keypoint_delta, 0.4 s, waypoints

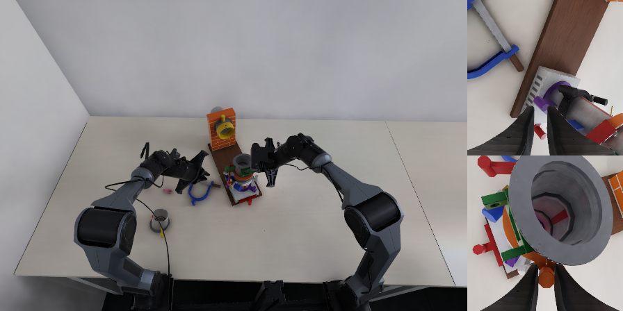R 83 771 481, -44 87 22, 1 -24 97, 13. L -104 793 464, 51 81 30, 56 -57 60, 10. Camera 929, 0 82 57, 100 0 0

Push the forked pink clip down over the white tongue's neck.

R500500500500497513500503488 L444521534476526477476517457
